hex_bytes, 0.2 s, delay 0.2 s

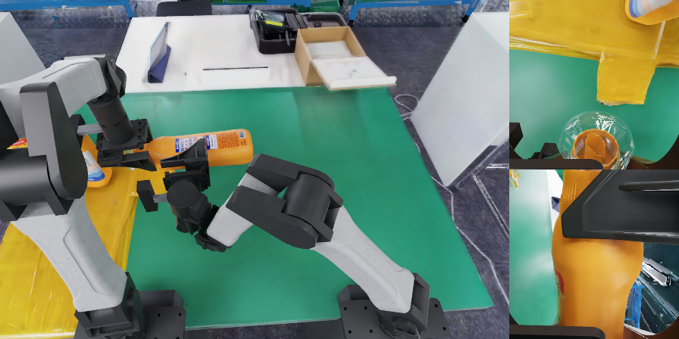R -115 567 458, -18 -1 98, 6 -100 0, 63. L -235 566 438, -1 100 -1, -21 0 98, 60. Camera 736, 1 81 58, 100 -1 0

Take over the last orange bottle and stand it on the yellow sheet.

80980080380281D7FFB067EF8047FE7FE80180F000
